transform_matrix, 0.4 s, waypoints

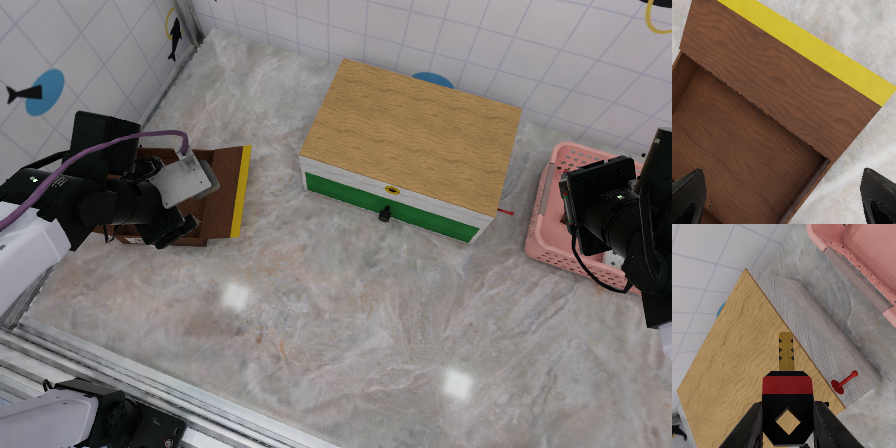R 491 -190 261, 68 19 -71, -51 -57 -65, 23. L 328 331 140, 45 -6 -89, -58 -77 -25, 72. Camera 144 0 753, 36 14 -92, 35 -94 0
right matrix: 0.526 -0.509 0.681 0.491 -0.800 -0.567 0.194 -0.190 0.287 -0.647 -0.706 0.261; gripper: 0.023
left matrix: 0.675 -0.584 0.450 0.328 -0.631 -0.773 -0.058 0.331 0.382 -0.245 -0.891 0.140; gripper: 0.072

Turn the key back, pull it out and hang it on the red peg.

right matrix: 0.463 -0.719 0.518 0.478 -0.875 -0.275 0.399 -0.193 -0.144 -0.638 -0.756 0.212; gripper: 0.009
left matrix: 0.675 -0.584 0.451 0.328 -0.631 -0.773 -0.058 0.331 0.382 -0.245 -0.891 0.140
